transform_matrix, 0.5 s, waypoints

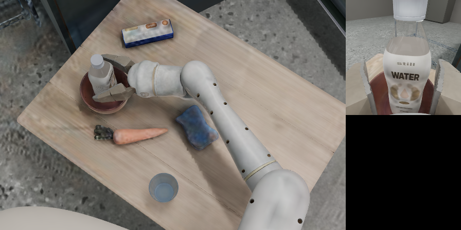R 595 294 127, -14 97 -20, 99 14 0, 90. Camera 158 -51 1311, 31 10 -94, 30 -96 0
matrix: -0.029 0.989 -0.142 0.595 0.203 0.145 0.969 0.294 0.979 -0.001 -0.205 0.127; gripper: 0.090

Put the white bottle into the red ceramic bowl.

matrix: -0.027 0.989 -0.145 0.593 0.205 0.148 0.968 0.294 0.978 -0.004 -0.207 0.127; gripper: 0.101
